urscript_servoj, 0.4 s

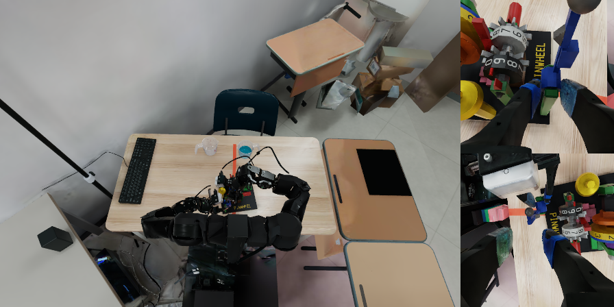R joints 62 25 -73 105 77 11 -84, 204 21 234, -14 31 -94, 99 -4 -16, 27. L joints -18 -51 67 87 -21 -27 -12, 198 37 112, 18 -85 -50, -98 -22 2, 18. Camera -172 31 1268, 50 0 -87, 3 -100 2
servoj([1.0876, 0.4375, -1.2801, 1.8308, 1.3424, 0.1968, -1.4662]) # right
rq_move(179) # right
servoj([-0.3129, -0.8866, 1.1776, 1.5257, -0.3741, -0.4742, -0.2080]) # left
rq_move(205) # left

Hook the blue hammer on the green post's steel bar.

servoj([1.0533, 0.4246, -1.3034, 1.8053, 1.3049, 0.2193, -1.4279]) # right
rq_move(176) # right
rq_move(255) # left
